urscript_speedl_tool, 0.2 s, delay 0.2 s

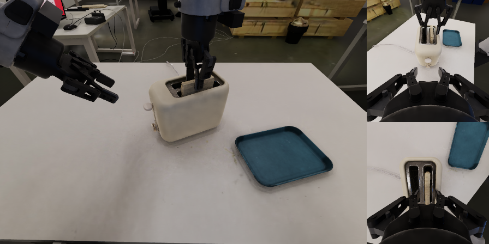R 28 237 394, -3 100 -1, 40 0 -92, 44. L -174 222 328, 61 74 27, 40 0 -92, 60. Camera 429, 0 71 70, 100 1 0

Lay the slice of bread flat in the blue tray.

speedl(in_tool([0.027, 0.001, 0.004, -0.01, 0.09, 0.00]), a=5) # right
rq_move(123) # right
speedl(in_tool([0.001, 0.001, -0.021, 0.00, 0.00, 0.00]), a=5) # left
rq_move(75) # left
